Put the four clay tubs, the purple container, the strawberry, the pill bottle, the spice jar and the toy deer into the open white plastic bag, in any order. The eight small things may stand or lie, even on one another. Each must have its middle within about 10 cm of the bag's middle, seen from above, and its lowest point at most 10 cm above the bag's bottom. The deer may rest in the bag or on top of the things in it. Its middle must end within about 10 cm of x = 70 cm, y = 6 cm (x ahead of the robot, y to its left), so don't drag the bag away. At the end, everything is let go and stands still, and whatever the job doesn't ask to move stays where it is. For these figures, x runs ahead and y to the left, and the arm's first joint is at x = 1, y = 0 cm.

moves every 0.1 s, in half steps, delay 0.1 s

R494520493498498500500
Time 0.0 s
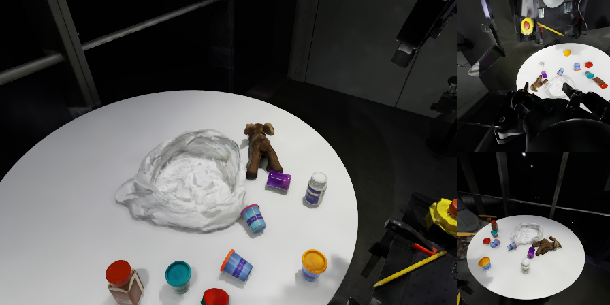C541 R568546355501596527428519434088e658490257

R488542484496498501500
R478566476494496501500
R468582468492496502500
R463590463490496502500
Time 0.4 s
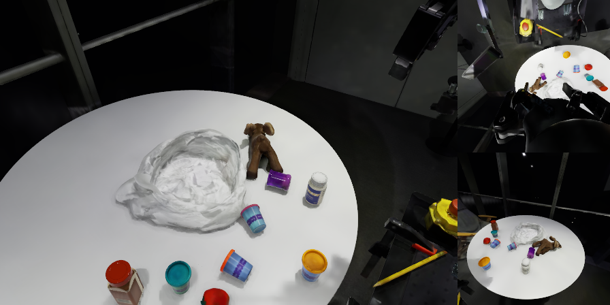C541 R567553353502597525429518432088e658489258

R469566472493498504500
R469566472493498504495
R467568471493498504495
R463580465493498504500
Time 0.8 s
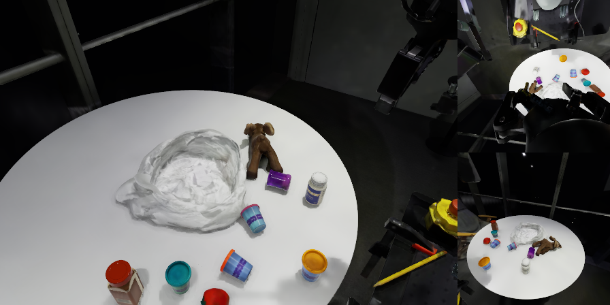C541 R564564349501598520431515430083e657488260

R469564472495498503500
R469568470495498503500
R466572469493500504500
R463582465490498502500
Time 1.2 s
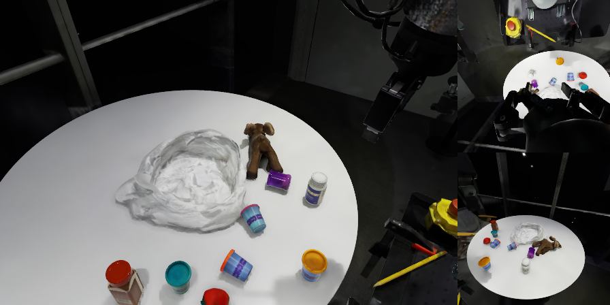C541 R561574345501599517432513428083e655485263

R469566470492500502500
R469570470492500502500
R466574469492500502500
R463584465490498502500
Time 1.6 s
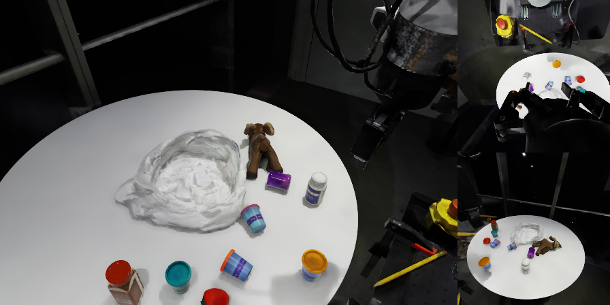C541 R558585341500599513433510426083e651481268

R471564472492500502500
R471566470492500502500
R468570468492500502500
R466574469492500502500
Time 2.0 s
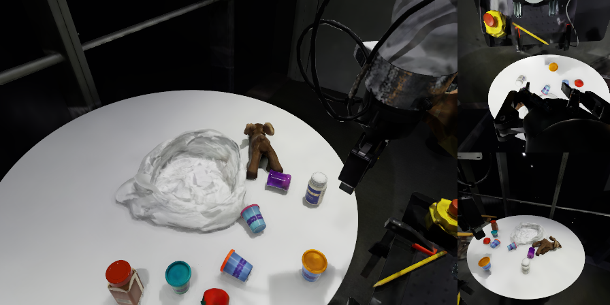C541 R555594338500600510434508425083e646477273

R465584465492498502500
R465590465490498502500
R470576468492500502500
R470580468492500500500
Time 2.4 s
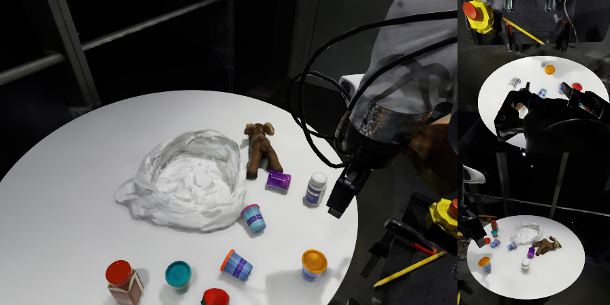C541 R551607333500600506436505423083e635473281

R468582468492500500500
R472562474492500500500
R473566473492502500500
R470564476492502502500
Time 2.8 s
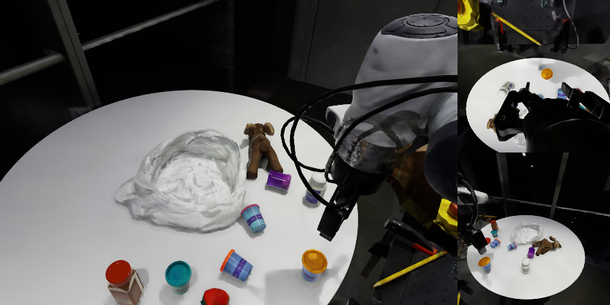C541 R550617330501600503437503422083e624471289

R471550482
R474550483
R474548485
R475542489
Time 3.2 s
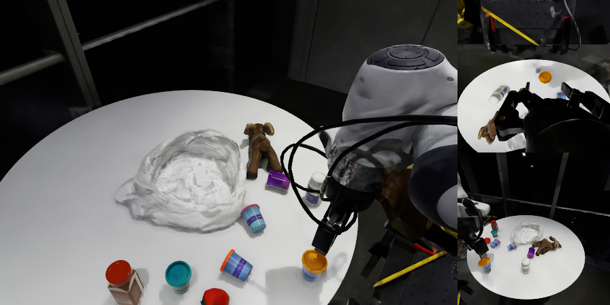C541 R548624328500600501438501422083e615471295

R480540492
R481534498
R484530502
R486526503
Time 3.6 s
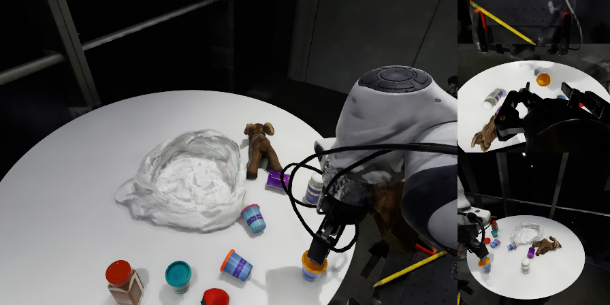C541 R547630326500600500437500422083e608472300

R487522505
R487522505
R487520505
R489518505
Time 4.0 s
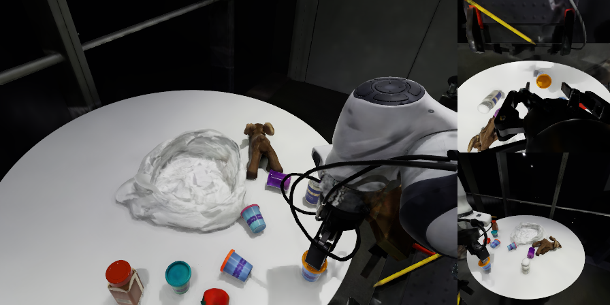C541 R547633326501600500437500422083e604473303

R489512505
R489506507
R487502507
R487500507
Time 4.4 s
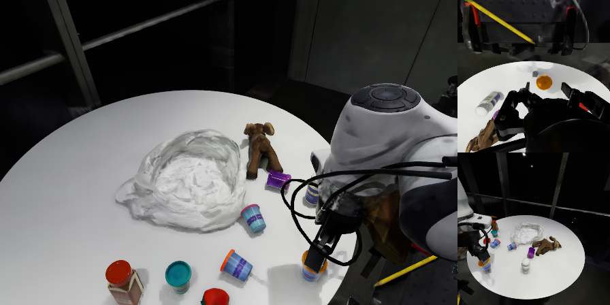C541 R547634326501600500437500422083e602473304

R489500507
R489500507
R491500506
R489500507
R489500507
R489500507
R491500506
R491500506
R493500504
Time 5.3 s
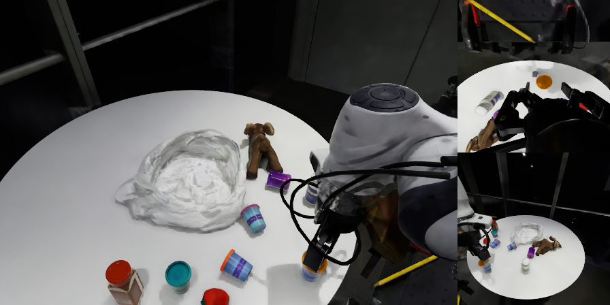C541 R547635326500600500437500422083e602473305

R492500502
R492500502
R494500501
R495500503
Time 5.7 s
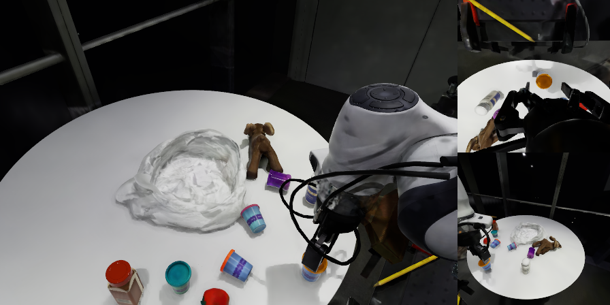C541 R546635326500600500437500422083e601473305

R497500503
R497500503
R496500501
R496500501
R496500501
R497500503
R497500503
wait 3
R494514501500498500500
R490530502
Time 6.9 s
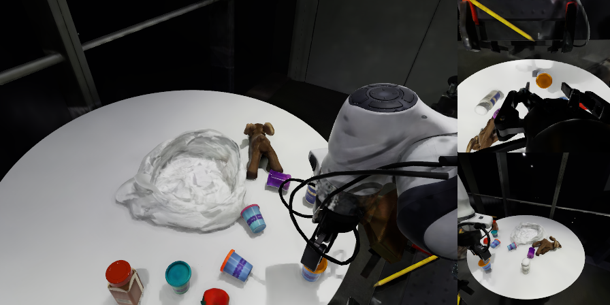C541 R545635327500600501437500422083e600474306

R490550502
R491564506
R495566505
R497562503
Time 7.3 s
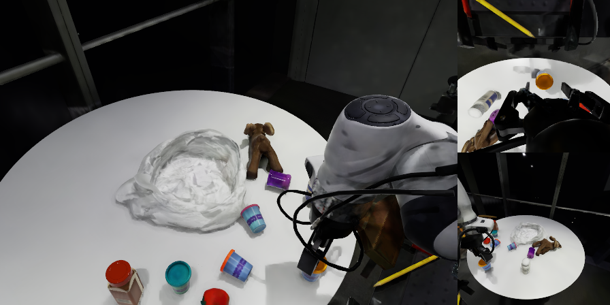C541 R545641327499600501438500422083e594477311

R496550499
R494536499
R494520501500500498460
R495510503502500498460
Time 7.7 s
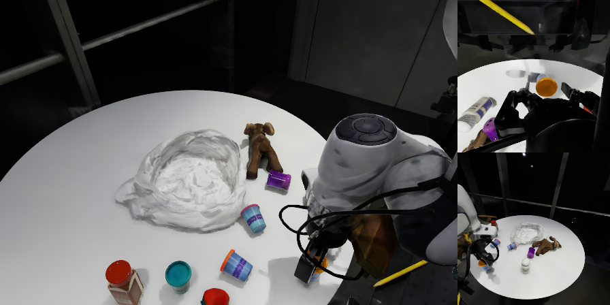C541 R545647327500600499437499422082e586481315

R497502505502500500460
R499500504502500500460
R501498504502500500460
R500498502502500500460
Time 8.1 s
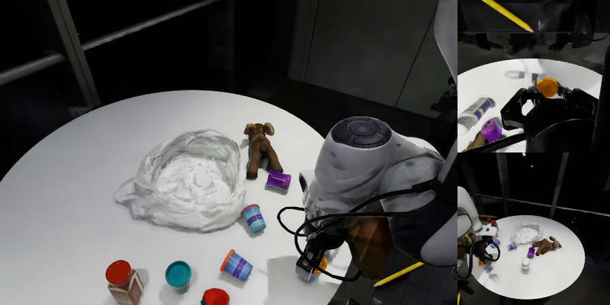C541 R544648327500600499437499422050e585482316

R500498502502500500460
R500498502502500500460
hold
hold
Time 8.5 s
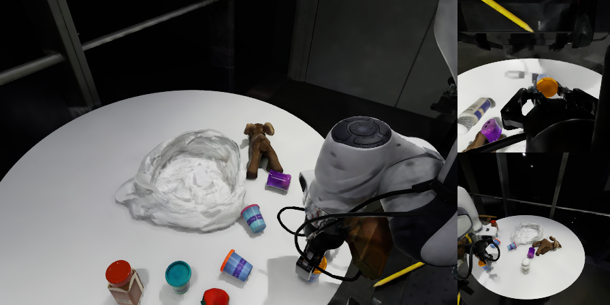C541 R544648327500600499437499422050e585482316

hold
hold
R500478502
R500458502
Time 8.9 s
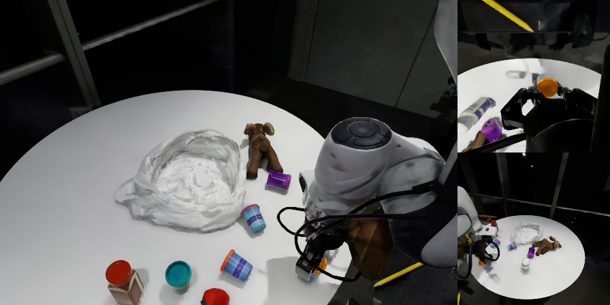C541 R544648327500600500437500422050e586481315

R486424522
R477396544500504498490
R468398569502502498490
R465412580503502497490
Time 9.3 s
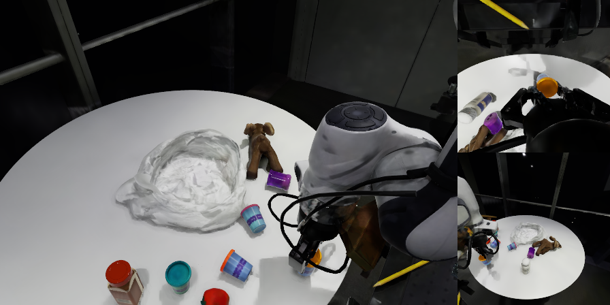C541 R538639331499600499434498425050e592478313

R463434580502502498490
R473460555
R469474554497500495490
R462480558497500495490
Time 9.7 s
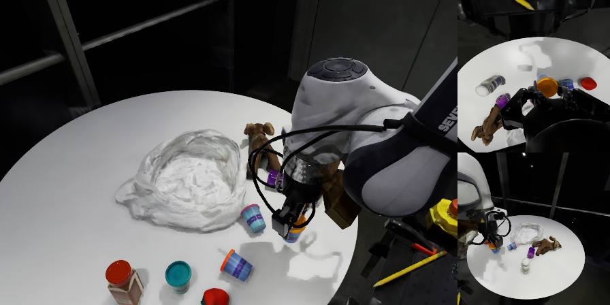C541 R533631340498600502432500427050e598475311

R451484566495502495490
R462490558495500497490
R459496563495500495490
R458500567495500495490
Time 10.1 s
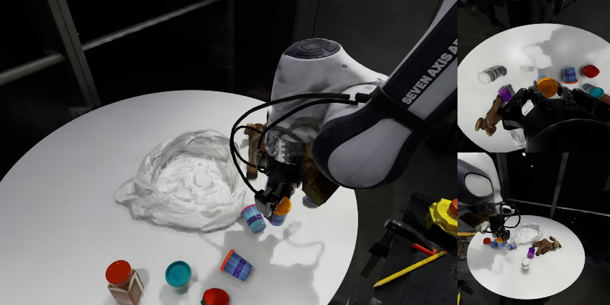C541 R525628349498600502430500429050e596477314

R449498575495500495490
R461500562495500495490
R459500565495500495490
R456500567
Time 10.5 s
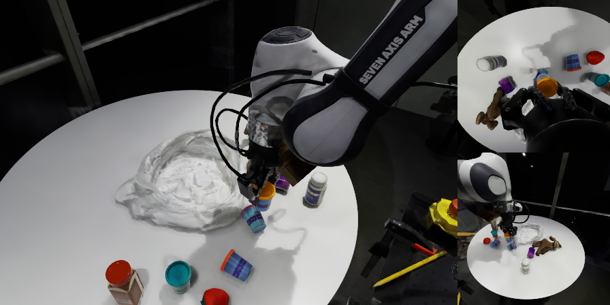C541 R519627358498600501427500431050e592479318

R453498572497500497490
R448496577
R444498580497500497490
R452500570495500495490
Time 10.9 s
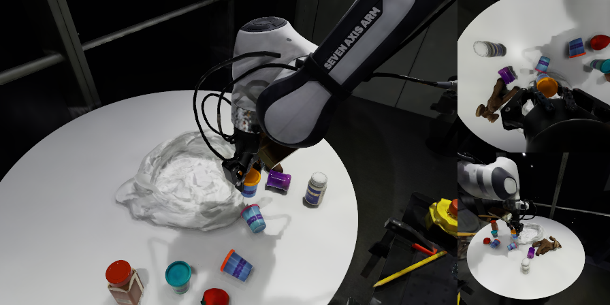C541 R511626367498600502426500433050e589483323

R450502571495502495490
R449502573495502495490
R460504558
R458506559
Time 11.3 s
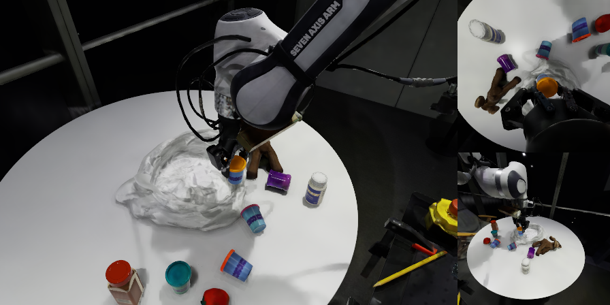C541 R503625378499600502423500436050e584488329

R459510556495500497490
R469508544
R471516543
R474520539495500497490
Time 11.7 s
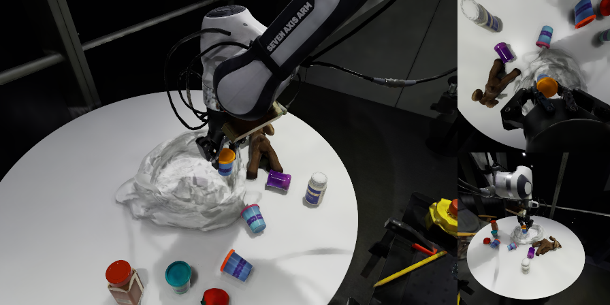C541 R498627384499600501422500437050e580492332

R479520533
R485524524
R491526514
R495524507
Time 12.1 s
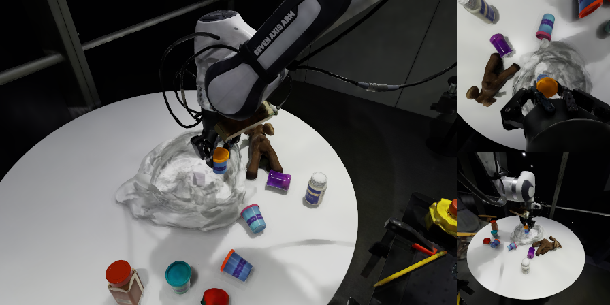C541 R495631389499600501422500438050e577496336

R499520504
R499518504
R499516504
R499516504
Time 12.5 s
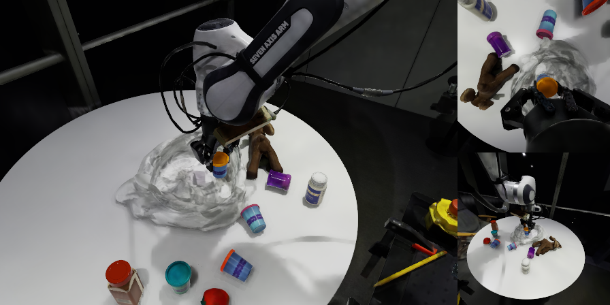C541 R495634389500600500422500438050e576499337

R497514505
R497508505
R495502505
R495498505
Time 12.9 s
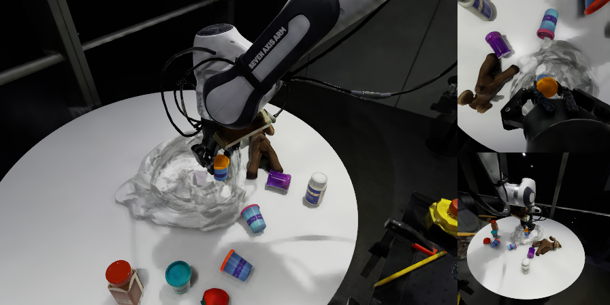C541 R495636389501600500422500438050e575500338

R495498505
R495498505
R495498505
R495498505
R495498505
R497498505
R497498503
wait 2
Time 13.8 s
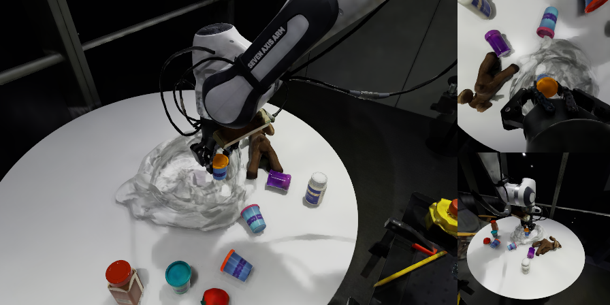C541 R495636390500600500422500437050e575501338

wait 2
R498514502
R495526503
R495542503
R495552503
R497550503
R497546505
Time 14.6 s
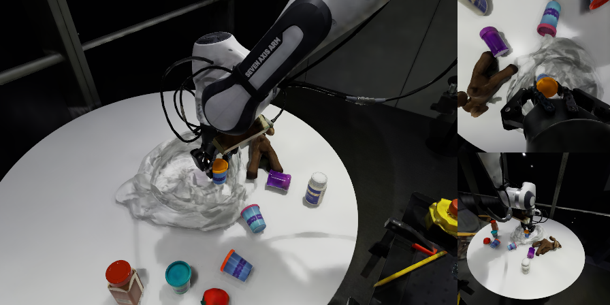C541 R494642389501600499422500437050e573504340

R497534505
R495522505
R495512503502500502514
R495506503502500502513
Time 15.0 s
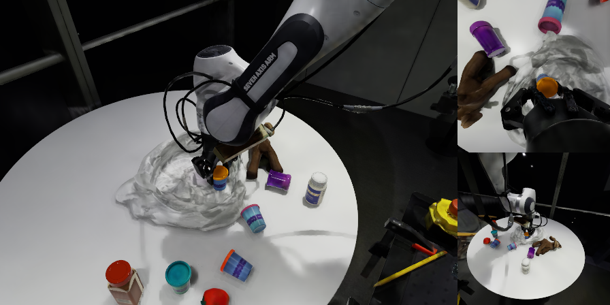C541 R494647390500600499422500437050e572507341

R497500503502500500513
R498496502500500500507
R500474502
R502452500
